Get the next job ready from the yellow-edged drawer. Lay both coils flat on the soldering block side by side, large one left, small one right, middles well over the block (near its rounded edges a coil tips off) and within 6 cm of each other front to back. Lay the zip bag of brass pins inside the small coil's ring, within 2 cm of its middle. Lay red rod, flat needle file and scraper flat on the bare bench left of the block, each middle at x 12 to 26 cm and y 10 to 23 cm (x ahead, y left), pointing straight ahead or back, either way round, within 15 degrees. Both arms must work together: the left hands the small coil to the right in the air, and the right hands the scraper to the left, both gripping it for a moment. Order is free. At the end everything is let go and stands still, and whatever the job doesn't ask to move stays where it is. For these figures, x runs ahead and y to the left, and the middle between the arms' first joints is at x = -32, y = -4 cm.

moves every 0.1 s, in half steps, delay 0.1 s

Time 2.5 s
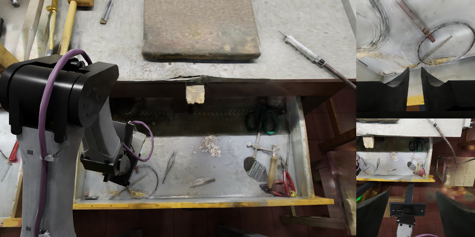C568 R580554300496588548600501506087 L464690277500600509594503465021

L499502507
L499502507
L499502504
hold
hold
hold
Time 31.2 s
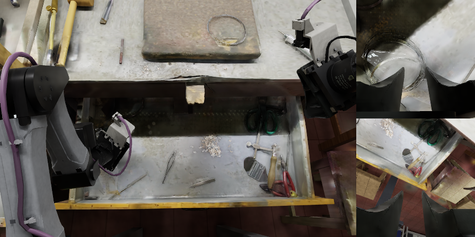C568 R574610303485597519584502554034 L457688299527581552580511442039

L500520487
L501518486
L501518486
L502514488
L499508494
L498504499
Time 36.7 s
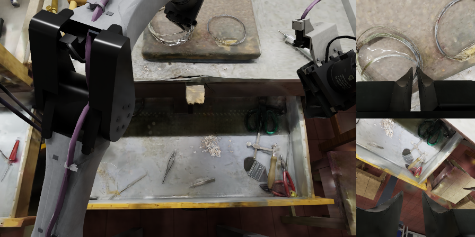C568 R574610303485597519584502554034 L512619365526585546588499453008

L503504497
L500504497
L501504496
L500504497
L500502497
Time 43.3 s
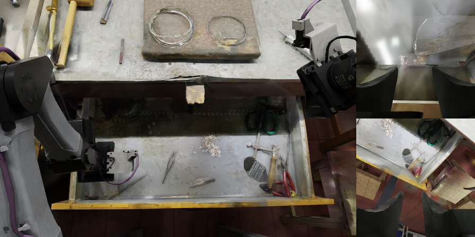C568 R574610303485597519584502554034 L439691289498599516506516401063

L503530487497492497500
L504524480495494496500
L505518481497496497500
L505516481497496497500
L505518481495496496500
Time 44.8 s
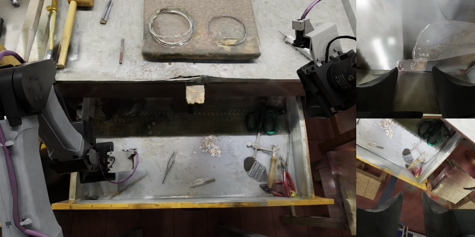C568 R574610303485597519584502554034 L438696288498599515511515402063

L502508501
L500508503
L502510501
L500500500
L500500500500500500500
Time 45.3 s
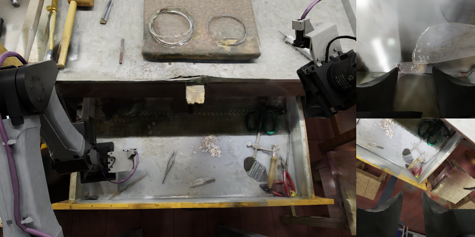C568 R574610303485597519584502554034 L438697289498599515511515402063

L500498500
L500496503
L500494503
L501492506
L501490506
L501490506
L501492506502500501460
L501492506502500501460
L501490506502502501460
L501492506502502501460
L499492504502502501460
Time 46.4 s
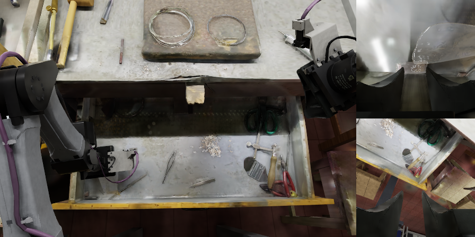C568 R574610303485597519584502554034 L438697289498599515512515402040

L499492504502500501460
L499494502
L499496502
hold
hold
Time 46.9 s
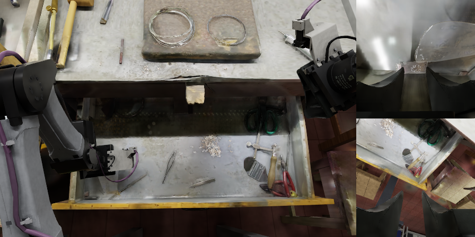C568 R574610303485597519584502554034 L438696289498599516512516402040

hold
L507474498
L513446500500500497490
L531408507504492493490
L544386516509486486490
L561372524511480480490
L571368530513476475490
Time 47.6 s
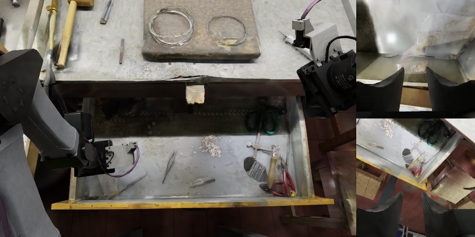C568 R574610303485597519584502554034 L442679288499599515515515402040

L581368540514474473490
L585370541514472470490
L588372547513470469490
L589368558515468469490
L590364566515468469490
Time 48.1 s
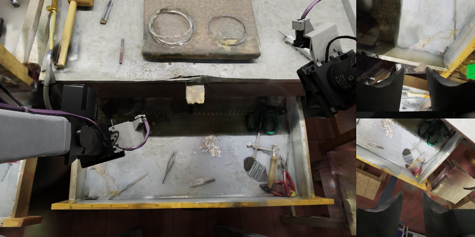C568 R574610303485597519584502554034 L455651292508598520531516406040

L592360565515470469490
L597366567514470467490
L603368569514470467490
L613380580512468466490
L619390585511466465490
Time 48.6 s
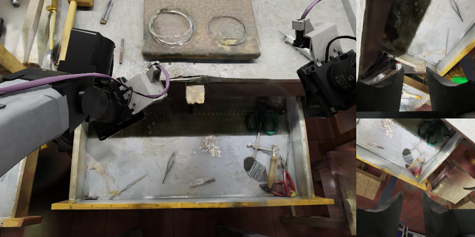C568 R574610303485597519584502554034 L472624303518593531549519415040

L626410593509466464490
L629436595505466465490
L630468597501468467490
L629484604501468470490
L627496613503468471490
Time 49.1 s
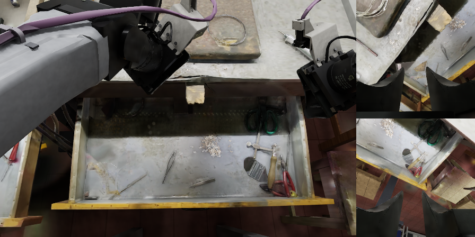C568 R574610303485597519584502554034 L496607322530585543566514426040

L627504617504468473490
L625510619505468475490
L625514619506468477490
L621516618506470477490
L615518612506470477490
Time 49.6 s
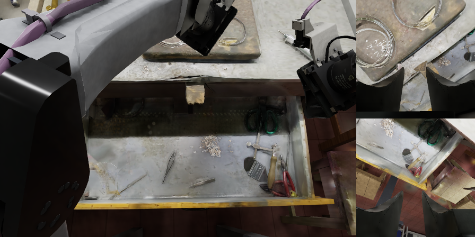C568 R574610303485597519584502554034 L521607345535578551579505439040

L592530599504476483490
L574544584502482488490
L552556566498490496490
L540562556498494499490
L525558536
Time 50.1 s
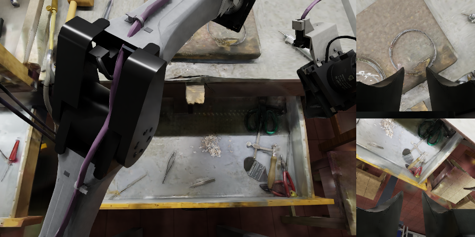C568 R574610303485597519584502554034 L537612363536574558586499449040

L518554522
L513538513
L511526512
L512522510
L511524509
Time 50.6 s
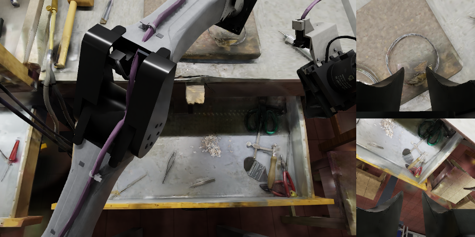C568 R574610303485597519584502554034 L538617365535574557586498449040

L511524509
L509524508
L509522505
L507512504
L506502502
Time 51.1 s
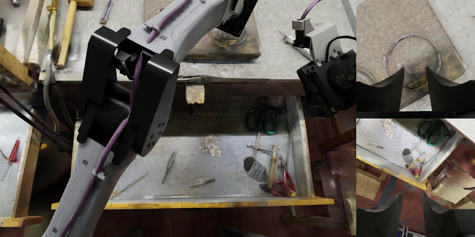C568 R574610303485597519584502554034 L539620366535574557586499450040

L503494503
L500494503
L499496502
L499496502
hold
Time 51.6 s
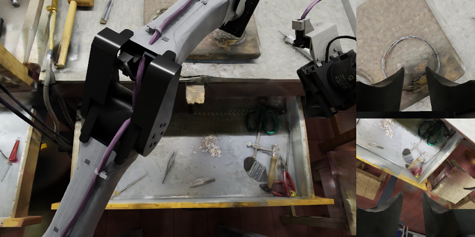C568 R574610303485597519584502554034 L539620366535574558586499449040

hold
L497498500500500500514
L497496500500500500513
L500496500500500500511
hold
L500474503504500498500
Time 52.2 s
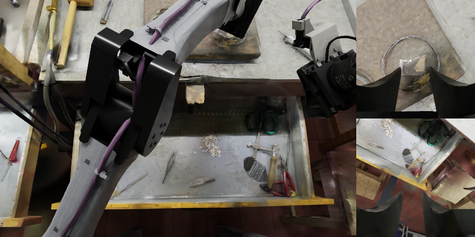C568 R574610303485597519584502554034 L540620366535574558586499449052

L500456503507500495500
L500418503512500492500
L500382503519500490500
L486362483519502490500
L471356463519504492500
L438400421510508500500
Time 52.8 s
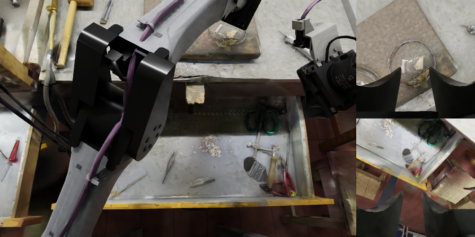C568 R574610303485597519584502554034 L539609365537569562586499449052

L414446390502512507500
L397486366493516515500
L392500367492518516500
L392508370493520515500
L396512371494522513500
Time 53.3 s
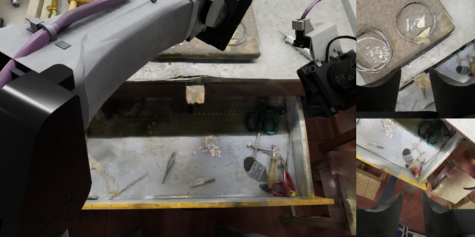C568 R574610303485597519584502554034 L522602342535573558583503445052

L402530373494522513478
L408548375493524515478
L414574380492524516488
L419592384490524515500
L427610393490524515500
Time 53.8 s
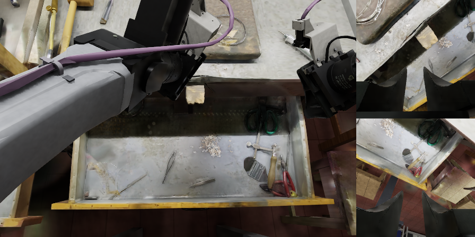C568 R574610303485597519584502554034 L503612317533580550577508437030

L434620401490524515500
L441630408489524517500
L444636410487522515500
L446644411486522517500
L441656402480520518500
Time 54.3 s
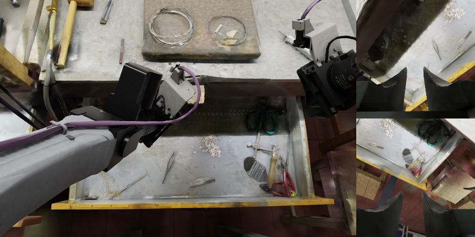C568 R574610303485597519584502554034 L491637301530585544568513428030

L439656398479520519500
L439652398480520518500
L444652402480520518500
L445652400479520519500
L456640415480516515500
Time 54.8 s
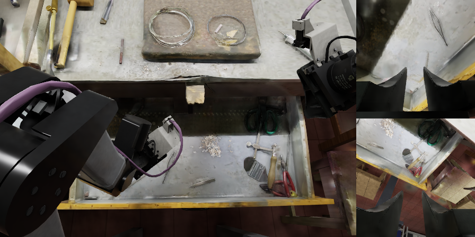C568 R574610303485597519584502554034 L482669287524590536560515421030

L465624430484510510500
L477592458491506505500
L486566476496504502500
L490532484
L491514482
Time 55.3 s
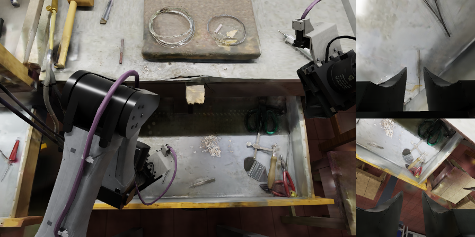C568 R574610303485597519584502554034 L478691279522593530555514418030

L493502486
L493500489
L493500486
L493500486
L493500486
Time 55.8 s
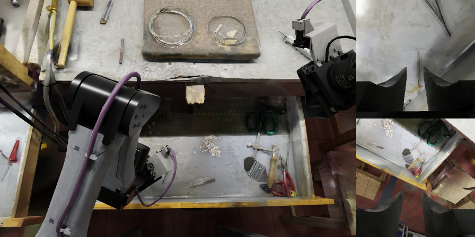C568 R574610303485597519584502554034 L478692279522593530555514418030

L496500486
L497498487
L499498489
L499498492
L501500496
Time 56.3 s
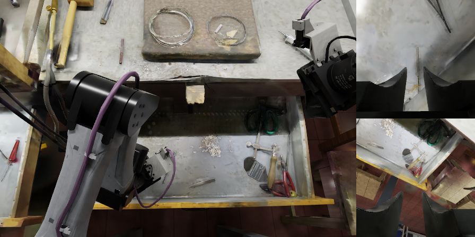C568 R574610303485597519584502554034 L477692277521593529554513417030

hold
hold
hold
hold
L501508496500498500500
L501516493500496500500
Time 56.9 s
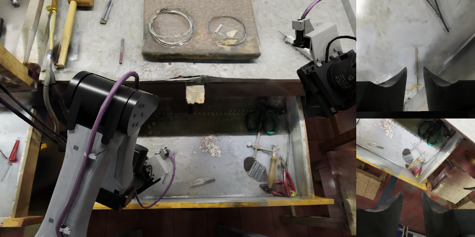C568 R574610303485597519584502554034 L477692277522593529554513417030

L501522493
L502524501
L505516512
L507508516
L507504516
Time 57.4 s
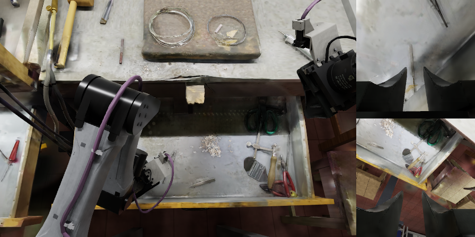C568 R574610303485597519584502554034 L476695274521594527554511417030

L506504515
L506502515
L509502515
L505502512
L502502507
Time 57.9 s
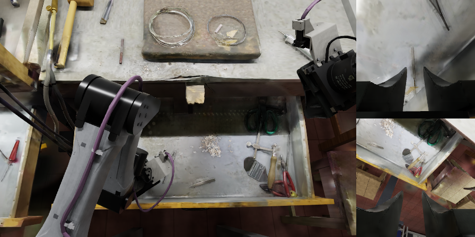C568 R574610303485597519584502554034 L476696276522594528555512417030

hold
hold
L499502502
L499506502
L499508502
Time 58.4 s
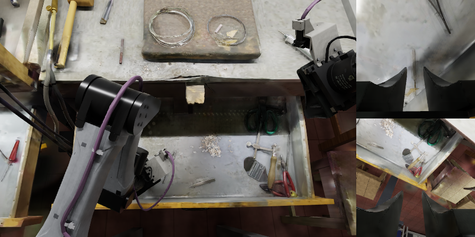C568 R574610303485597519584502554034 L477696276522593529556512418030

L499510502
L500510503
L500508503
L499508502
L499510502
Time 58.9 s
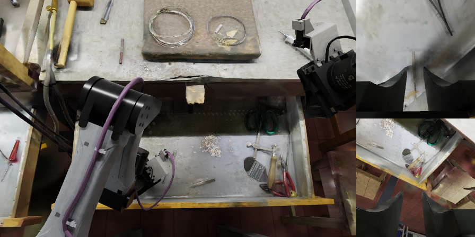C568 R574610303485597519584502554034 L477698277522593529556512418030

L500500500
hold
L500498500
L500496500
L500494500
L500492500
L500490500
L500492500
L500490500500500500470
L500490500500500500470
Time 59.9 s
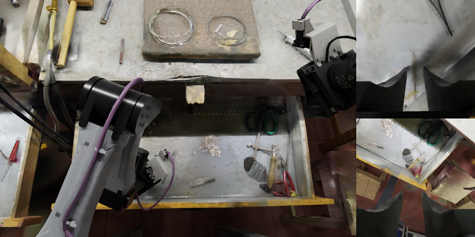C568 R574610303485597519584502554034 L477698277522593529556512418022

L500492500500500500486
L500492500
L500492500
L500494500
hold
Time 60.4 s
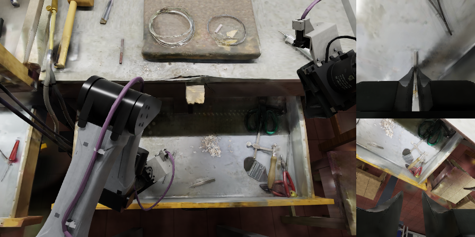C568 R574610303485597519584502554034 L477697277522593529556512418005

hold
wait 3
L502474507
L505448512
L510412532501488498496
L513390550504478495496
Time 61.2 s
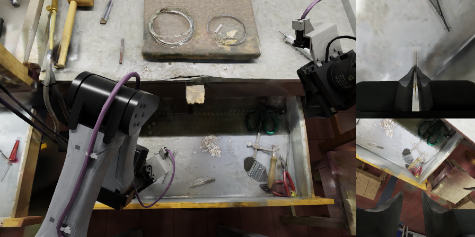C568 R574610303485597519584502554034 L477691276520594526556511418005

L512370567505468494496
L507362576506464492496
L496360580506460492496
L485360584508458491496
L484358598512458492496
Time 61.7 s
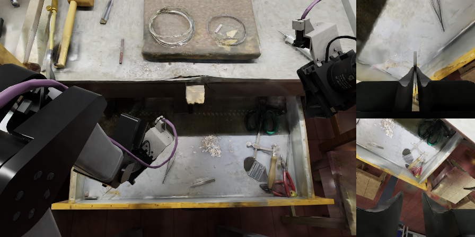C568 R574610303485597519584502554034 L477664283516596524570506429005

L486354602512458492496
R480528486498488496494 L481358611511458493496
R460556473498474490494 L476362620509456492496
R436592452494456485500 L470376634509454492496
R425608441494444479500 L466388643508452494496
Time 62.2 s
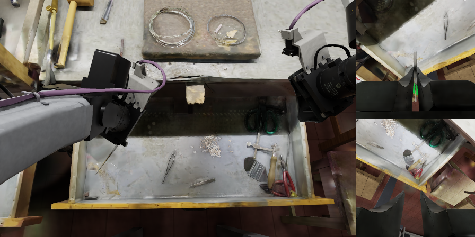C568 R570615301485597518580501560029 L473636299512595527586504450005

R424616435495440475500 L461412654507452495496
R427620432494438472500 L457438656502452494496
R431628430493440471500 L452468660499454494496
R436632427490440468500 L451482664499454494496
R439630426490440468500 L452498665501458496496
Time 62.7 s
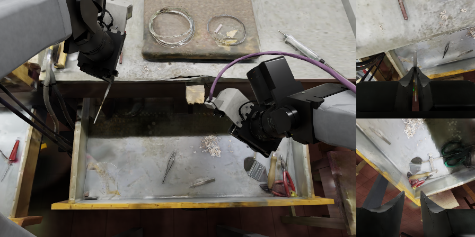C568 R549640290489599513548493587029 L466618329507595531597501477005

R440628428493440468500 L452508662500458497496
R441628430494440469500 L458526642500466497496
R444628433494440469500 L462540624503470497496
R445628447498454475500 L472554588501480498496
R434628469502466481500 L477560566503488500496
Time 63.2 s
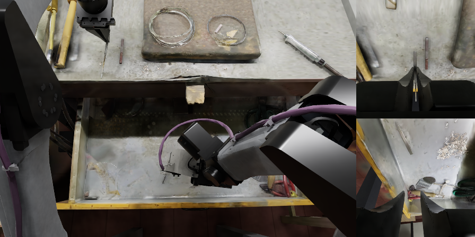C568 R534667275502600505507495600029 L460620357502595530600498498005

R436616489506482489500 L480558538502492501496
R448606494505492494500 L481552523
R466580498504500495500 L480538518
R476562498504502495500 L481534510
R486536499505502497500 L481534505496496502516
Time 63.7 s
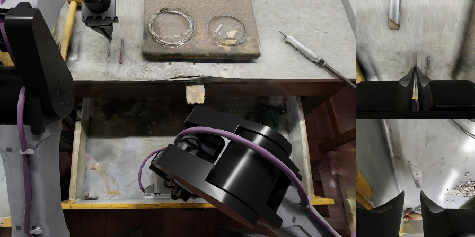C568 R522689271506600505494495600029 L460625362502595532600498500005

R494520501 L481534505496496502516
R501510498 L481534505496496502512
R503510500 L481534505
R503510500 L484526507
R503510500 L488510508
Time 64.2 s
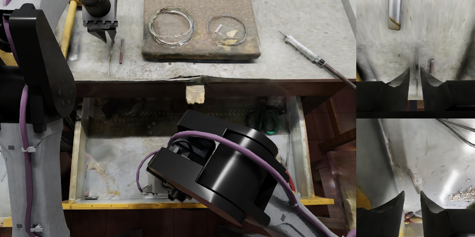C568 R521691271506600506495494600029 L459630362501596529600498501019

R503508500 L495494512
R503504500 L499494507
L501494506
hold
L500498503
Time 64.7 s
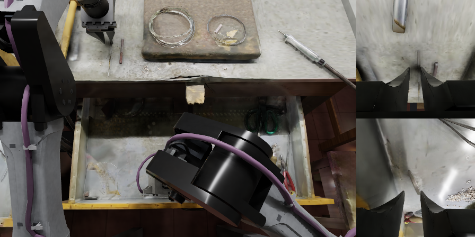C568 R521692271507599508495493600029 L457630363500595530600499502019

L500498503
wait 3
R500510497
R501520496
R504524495
R506524499
R502514501
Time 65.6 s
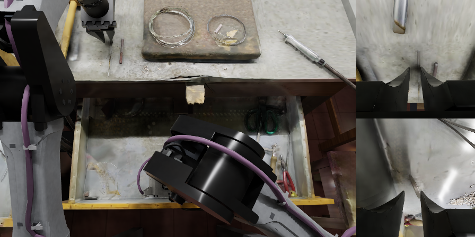C568 R521696271507599508494492600029 L457630363500595530600499502019

R500506503
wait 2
R502504501
R500506503
R502510501
R503510503
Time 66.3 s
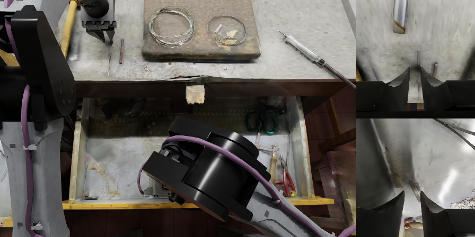C568 R521698271507599508494492600029 L457630363500595530600499502019

R503510503
R503510503
R502510504
R502510504
R500500500
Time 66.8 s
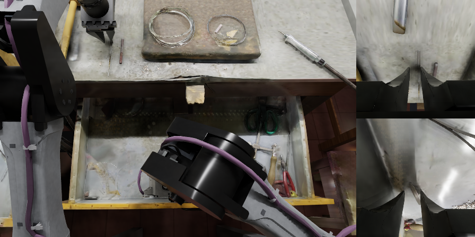C568 R521699271507599508494492600029 L457630363500595530600499502019

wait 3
R500502500500500500472
R500502500500500500472
R502502501500500500488
R501502498
hold
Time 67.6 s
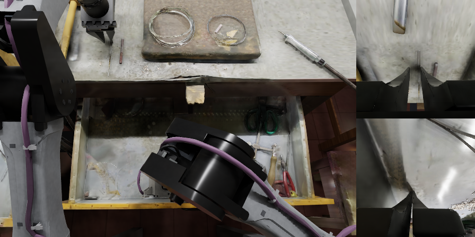C568 R521699272508599509494491599000 L457630363500595530600499502019

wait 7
R502502504
R501500511
R499498517
R498496524
R497492529
R496488533
R496484533
